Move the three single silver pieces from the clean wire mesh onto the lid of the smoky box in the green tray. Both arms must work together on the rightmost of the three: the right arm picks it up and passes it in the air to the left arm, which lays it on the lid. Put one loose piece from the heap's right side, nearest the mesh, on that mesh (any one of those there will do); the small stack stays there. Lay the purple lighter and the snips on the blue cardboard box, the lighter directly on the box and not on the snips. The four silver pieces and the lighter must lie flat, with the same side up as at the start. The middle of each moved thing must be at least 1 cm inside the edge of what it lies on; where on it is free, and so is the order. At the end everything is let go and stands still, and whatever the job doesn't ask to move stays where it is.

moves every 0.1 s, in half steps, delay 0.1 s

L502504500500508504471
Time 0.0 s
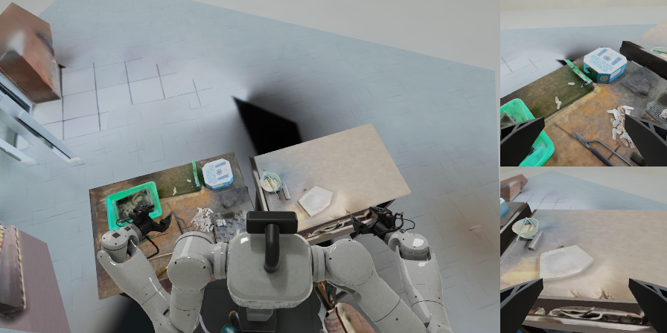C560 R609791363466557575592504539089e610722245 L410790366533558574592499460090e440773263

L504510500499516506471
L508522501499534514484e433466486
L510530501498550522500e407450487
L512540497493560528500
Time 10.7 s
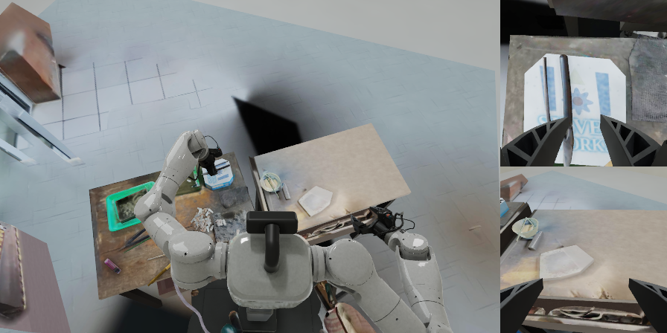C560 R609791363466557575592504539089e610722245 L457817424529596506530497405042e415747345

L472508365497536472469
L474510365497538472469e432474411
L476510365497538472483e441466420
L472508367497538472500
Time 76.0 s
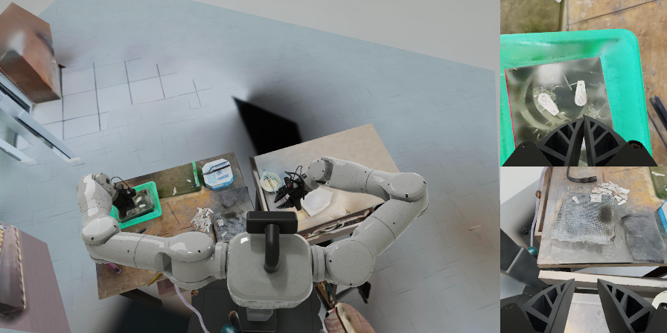C560 R526803377439576480470500595024e614709345 L369825382525597508531500405007e390726316

L500504500
hold
hold
hold
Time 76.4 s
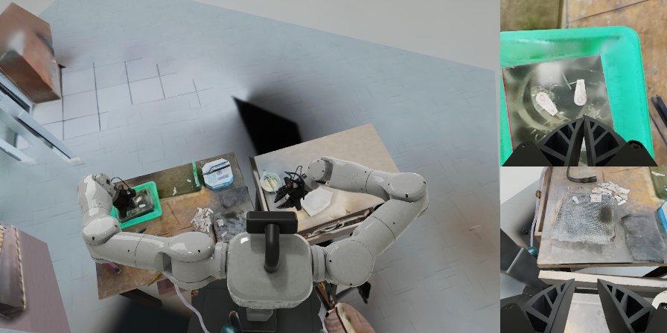C560 R526803377439576480470500595024e614709345 L369826382525597508531500405007e390726317

hold
L502502498500500500511
L502502498500500500511
L500500500500500500506
hold
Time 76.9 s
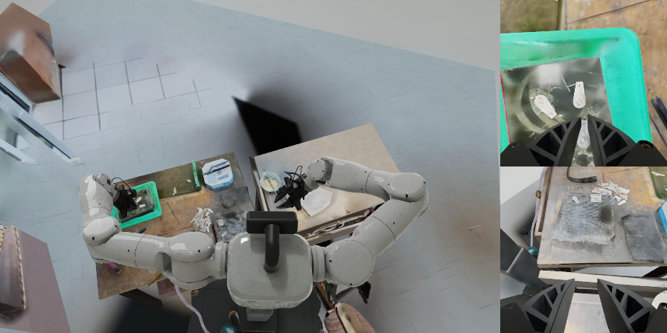C560 R526803377439576480470500595024e614709345 L369826382525597508530500405017e390726317

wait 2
L500484498
L500468498
L486456460500514500500
L475454421502528502500
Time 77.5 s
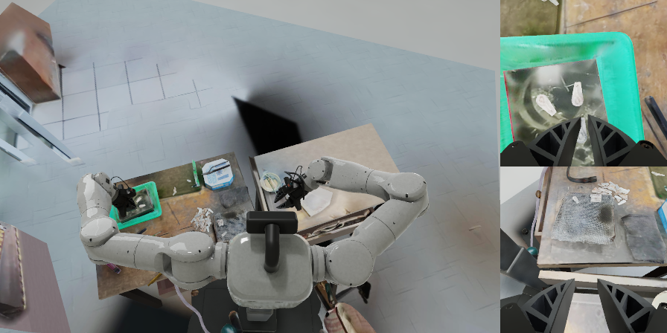C560 R526803377439576480470500595024e614709345 L369822381526596507528500404017e389724314

L459472384500538504500
L458492368498546504500
L459502360497546506535
L461500360497548506535
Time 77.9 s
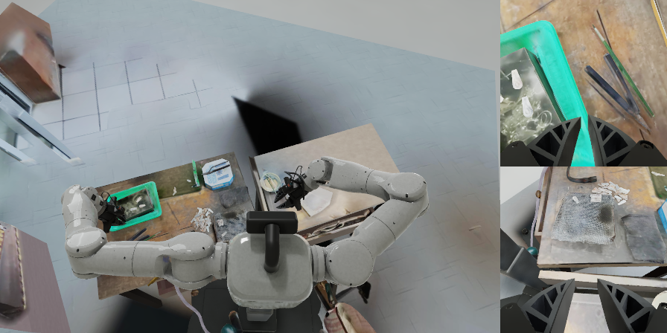C560 R526803377439576480470500595024e614709345 L363818359525597501496502400024e387714303

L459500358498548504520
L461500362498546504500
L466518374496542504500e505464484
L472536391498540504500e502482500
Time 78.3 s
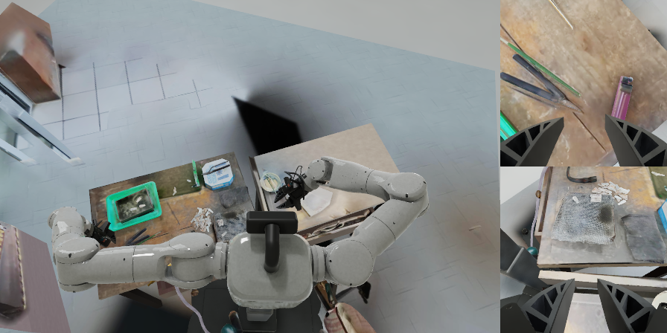C560 R526803377439576480470500595024e614709345 L355819333521598493461502408051e387706295

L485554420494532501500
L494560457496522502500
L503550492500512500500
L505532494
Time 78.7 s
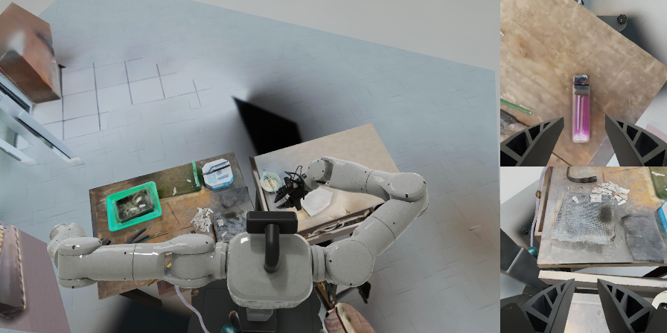C560 R526803377439576480470500595024e614709345 L352829320517598488442500418051e387707296

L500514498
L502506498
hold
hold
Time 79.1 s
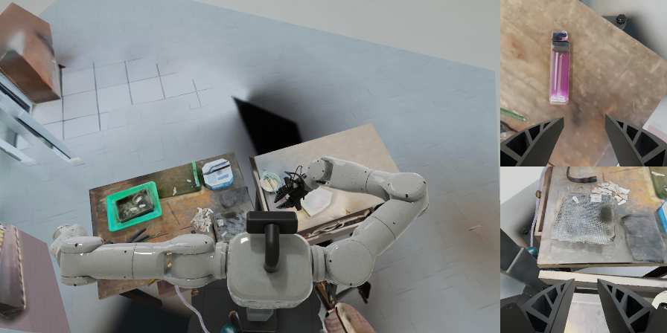C560 R526803377439576480470500595024e614709345 L352831320517598488441500419051e387709298

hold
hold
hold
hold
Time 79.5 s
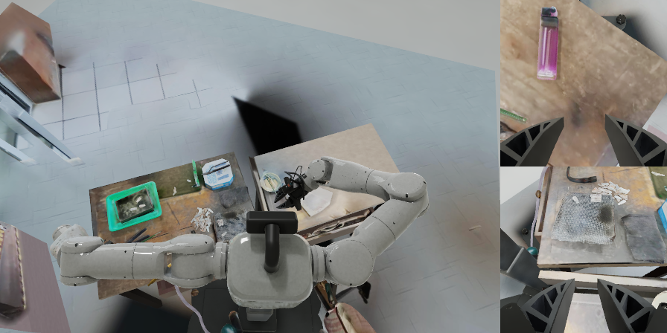C560 R526803377439576480470500595024e614709345 L352832320517598488441500419051e387709298

hold
L516500498
L533500493
L564496486500502500500
L586494480
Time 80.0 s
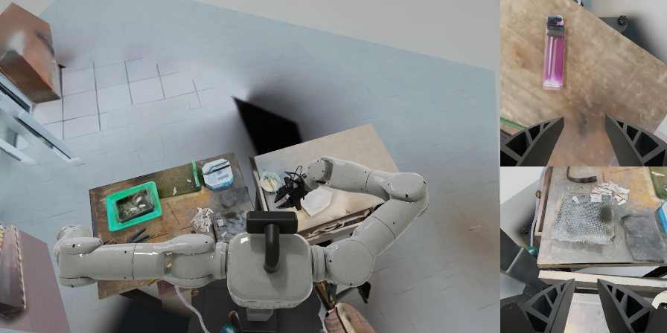C560 R526803377439576480470500595024e614709345 L357832319517598488441500419051e387706296

L588494480498504498500
L572494481
L547494490
L529496493e504480504
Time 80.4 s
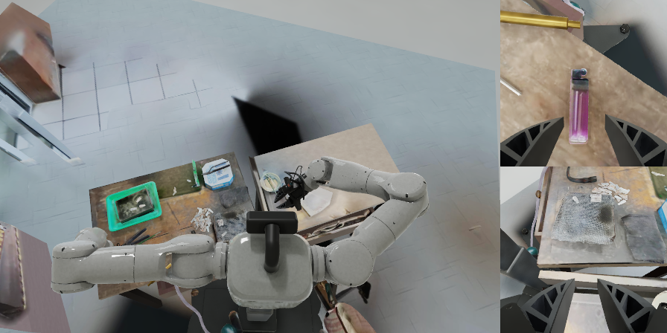C560 R526803377439576480470500595024e614709345 L373832316517598487440500420051e388699292

L512498497e501486508
L505498492
L498498496
hold
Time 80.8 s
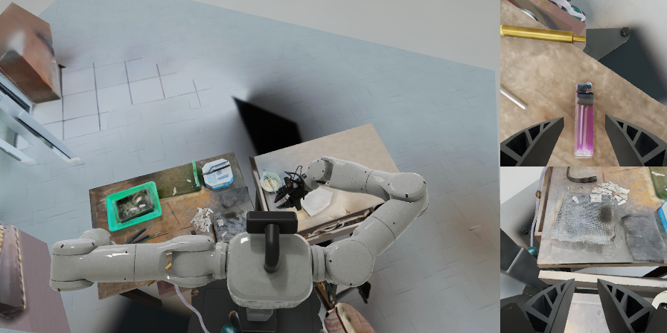C560 R526803377439576480470500595024e614709345 L376832315517598487440500420051e389697293

hold
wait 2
L498502502502502500486
L498506502502502500486
L498516498500502500493
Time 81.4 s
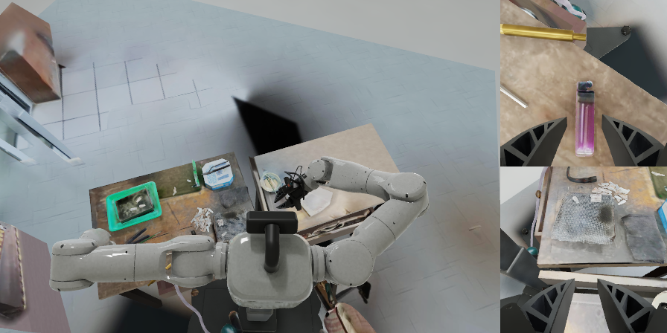C560 R526803377439576480470500595024e614709345 L375832316517598488439500421042e388698293

L500524498
L502524498498502500500
L504520498
L502514498
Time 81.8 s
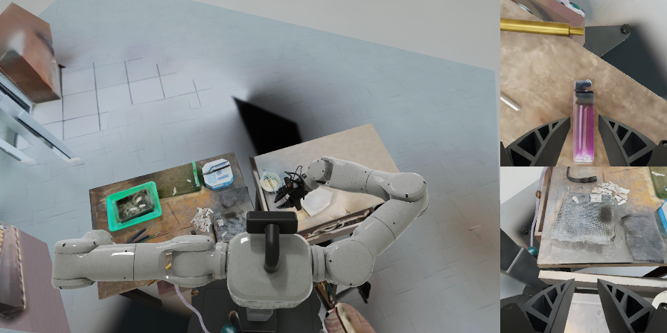C560 R526803377439576480470500595024e614709345 L375835316516598487438500421038e388700294

L502508496
L500504498
hold
hold
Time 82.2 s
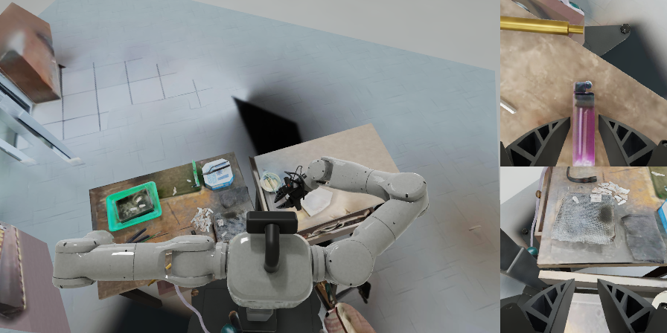C560 R526803377439576480470500595024e614709345 L376837315516598487438500421038e388701295

hold
L500502498500502500474
L500502498500502500474
L500500500500500500486
L502500500500500500493
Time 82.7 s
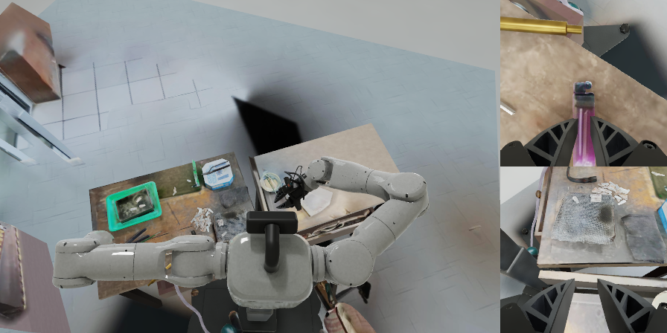C560 R526803377439576480470500595024e614709345 L376837315516598487438500422019e388701295

L502500500500500500493
L500500500500500500493
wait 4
L502486500
L502470500
L501432508500492500490
L506404517502486500490
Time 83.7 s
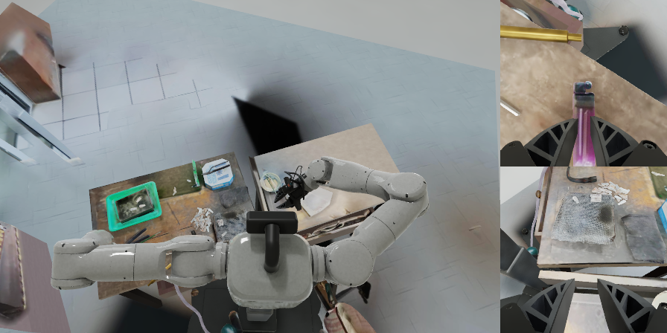C560 R526803377439576480470500595024e614709345 L377832315517598486438499421019e388698293

L527410551504480502490
L555430579502474502490
L577464602502474498490e502486516
L581488604502476498490e493510529
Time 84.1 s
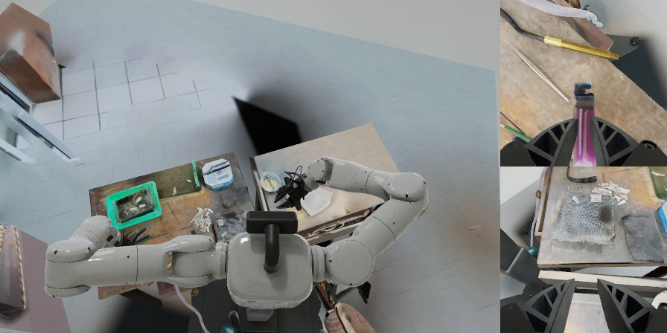C560 R526803377439576480470500595024e614709345 L384817326518598490453500412019e391689290

L587500597500476498490
L589500599500476498490
L591500605500476498490
L592498609502476496490
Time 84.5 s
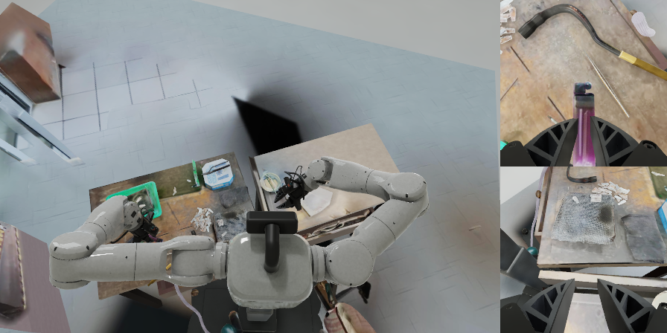C560 R526803377439576480470500595024e614709345 L400816347519598493472498404019e389695295

L594498609504476496490
L592498609504476496490
L596498611502476496490
L594496611502474496490
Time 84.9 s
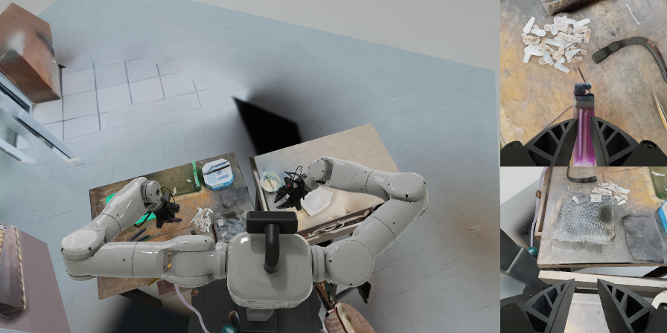C560 R526803377439576480470500595024e614709345 L417817368519598497492498400019e387712303

L596494613505476494490
L594494613504476496490
L596494613504474496490e551604581
L598494612504474496490e560590586
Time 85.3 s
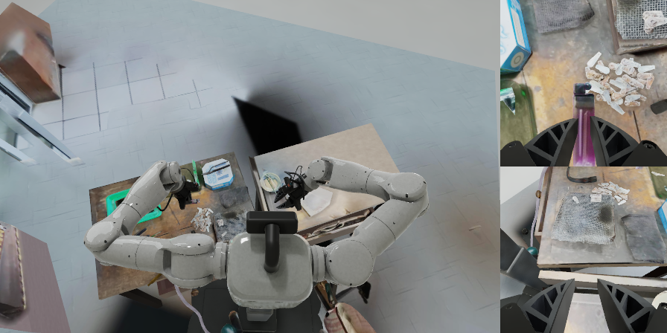C560 R526803377439576480470500595024e614709345 L434817389519598502513499401019e392733318

L598496608503474494490
L594494607502476496490
L587498603502478498490
L580506592502480498490
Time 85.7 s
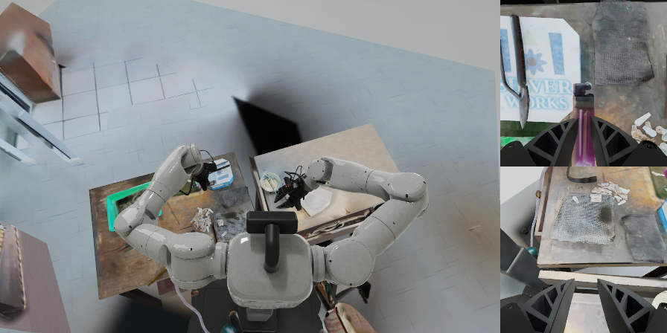C560 R526803377439576480470500595024e614709345 L451818411519598506533500405019e405746334

L556522564502484498490
L537538538500490498490
L515536515
L508526503
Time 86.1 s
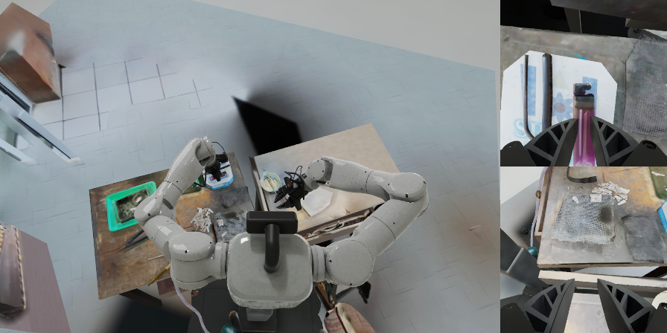C560 R526803377439576480470500595024e614709345 L461823422519598509542500409019e416751344

L502512500
L502504498
hold
hold
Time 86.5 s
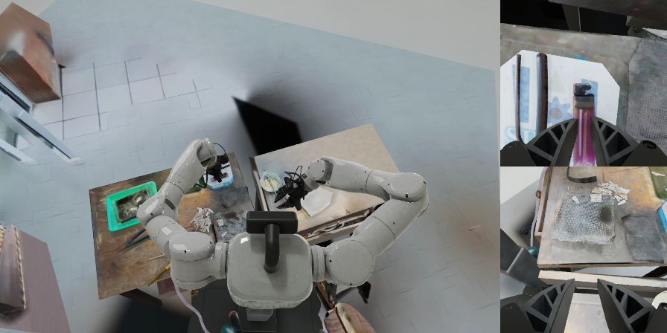C560 R526803377439576480470500595024e614709345 L461826422519598509542500409019e418752344

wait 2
L500498502500500500514
L500500502500500500511
L500500502500500500506
hold
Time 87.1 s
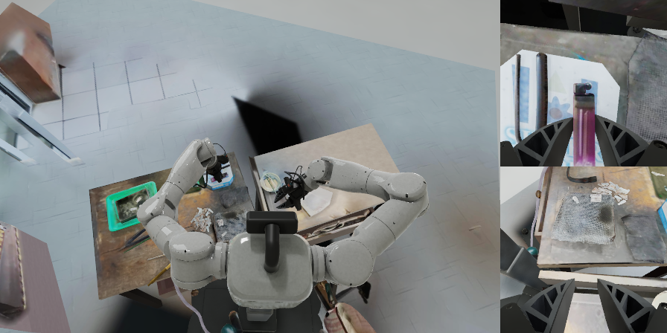C560 R526803377439576480470500595024e614709345 L461826422519598509542500409030e418752345

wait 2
L500486500
L500474500
L498448502
L496428502
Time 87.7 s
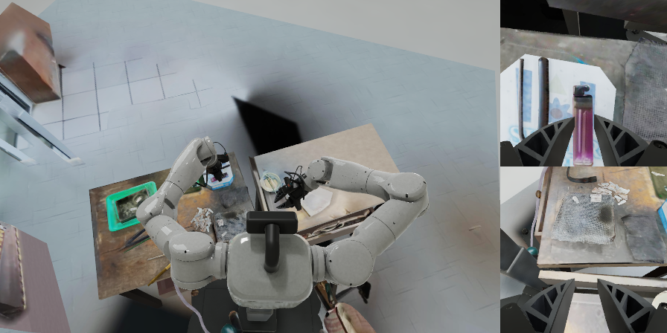C560 R526803377439576480470500595024e614709345 L462822422519598508542499409030e417751345

L496428504
L496440504
L496460502
L496474504e486472505
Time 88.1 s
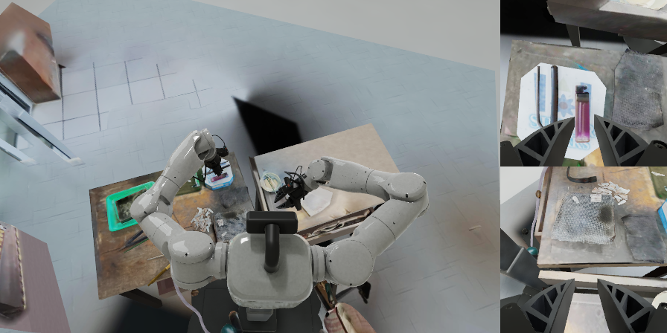C560 R526803377439576480470500595024e614709345 L462809422520598508542499409030e414745346

L496488502e488478503
L494494501
hold
hold
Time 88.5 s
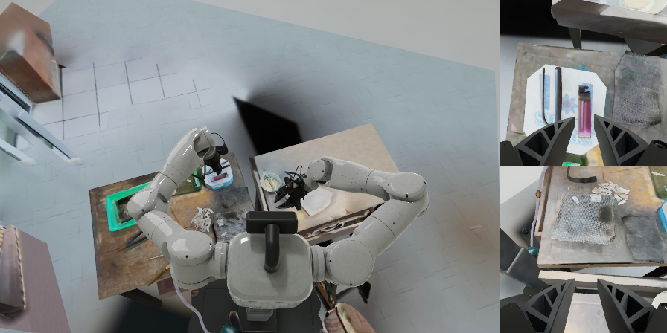C560 R526803377439576480470500595024e614709345 L462807422519598509542500409030e413742347

hold
hold
hold
hold
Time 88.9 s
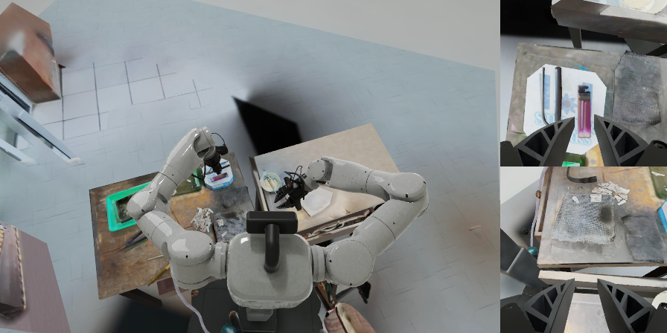C560 R526803377439576480470500595024e614709345 L462807422519598509542500409030e413742347

hold
hold
hold
hold
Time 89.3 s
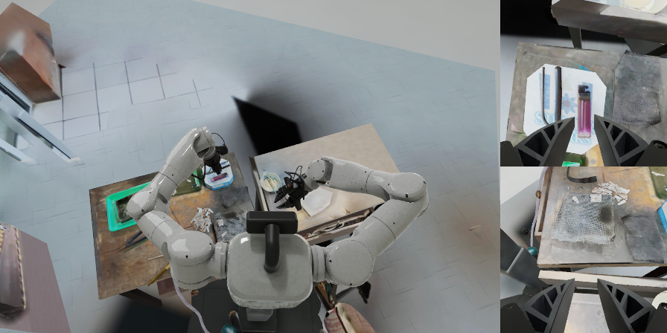C560 R526803377439576480470500595024e614709345 L462807422519598509542500409030e412742347

hold
hold
hold
hold
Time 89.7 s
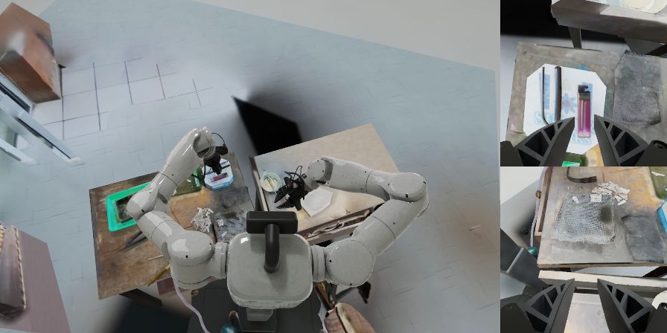C560 R526803377439576480470500595024e614709345 L462807422519598509542500409030e412742347

done
